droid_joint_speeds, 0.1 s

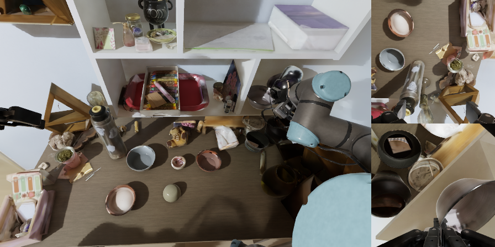R joints 62 -89 119 -159 -79 23, 607 -421 274, 64 -12 -76, 59 71 39, 4. L joints 73 -126 112 -102 -82 -15, 374 369 423, 45 0 -89, 0 100 1, 88. Camera 81 -3 765, 64 -5 -76, -5 -100 3

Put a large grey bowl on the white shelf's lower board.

[0.00, 0.02, 0.00, -0.01, 0.00, 0.00, 1.00, 0.00, 0.00, 0.00, 0.00, 0.00, 0.00, 0.00]
